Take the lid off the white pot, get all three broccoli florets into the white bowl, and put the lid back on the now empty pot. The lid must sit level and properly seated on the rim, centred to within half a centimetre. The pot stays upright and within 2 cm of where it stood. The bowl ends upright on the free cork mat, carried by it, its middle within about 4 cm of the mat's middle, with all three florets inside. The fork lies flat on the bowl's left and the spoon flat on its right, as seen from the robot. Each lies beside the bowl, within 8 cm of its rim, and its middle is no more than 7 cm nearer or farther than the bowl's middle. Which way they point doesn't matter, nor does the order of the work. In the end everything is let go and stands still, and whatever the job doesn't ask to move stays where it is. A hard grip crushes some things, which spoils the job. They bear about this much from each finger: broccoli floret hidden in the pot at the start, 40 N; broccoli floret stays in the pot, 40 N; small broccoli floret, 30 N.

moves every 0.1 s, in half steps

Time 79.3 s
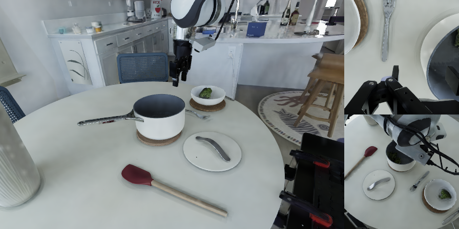C531 R506572423493600501456498410067e592461348

R401452403501436487500
R401454409502440490500
R409460425504452491500
R418466440503462493500
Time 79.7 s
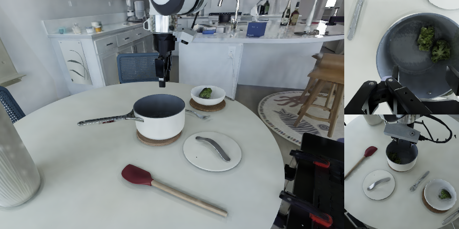C531 R494566407498600498482498402067e590460344

R436476466504474495500
R449486486503484497500
R465496508505492498500
R474504522505496498500
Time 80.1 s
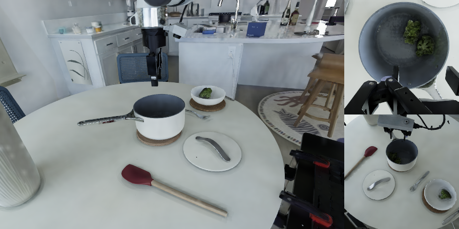C531 R488561398500600498493498400067e588460342

R480510529
R480512529
R480512529
R480510529
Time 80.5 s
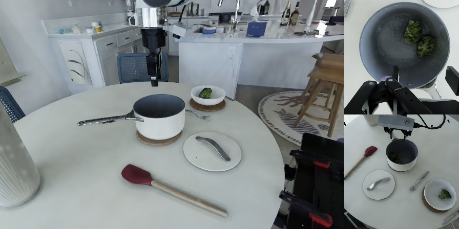C531 R488561398501600498494499400067e588461342

R481508527
R483504521
R488498515
R494494509
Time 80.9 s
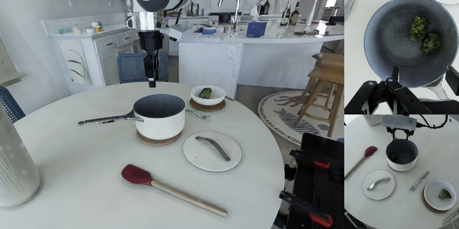C531 R485563401501600500495500400067e585463343

R499492502
R503494499
R504498495
R504500495
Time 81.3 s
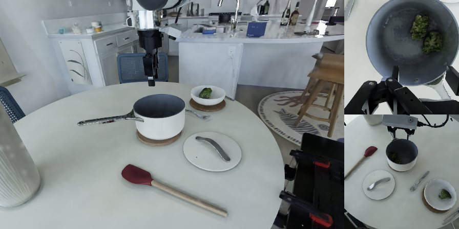C531 R485562402501600500494500400067e585464344

R506500496
R506500496
R504500495
R504500495
R504500495
R504500495
R510514491498500499490
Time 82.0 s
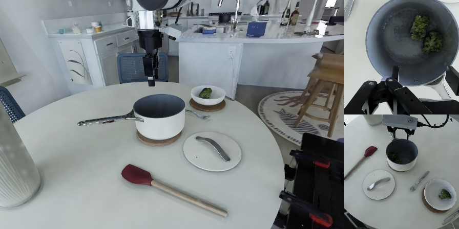C531 R485563402501600500494500400067e585464344

R515526489497500497490
R526556482493502491493
R532580478490504487500
R534604479486506481500
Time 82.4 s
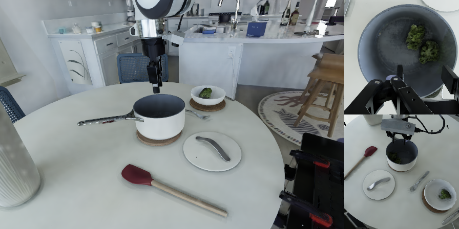C531 R490570399506600497493497400057e584465344

R533620483484506481500
R526628489486506481500
R517632494486506486500
R511630500490504492500
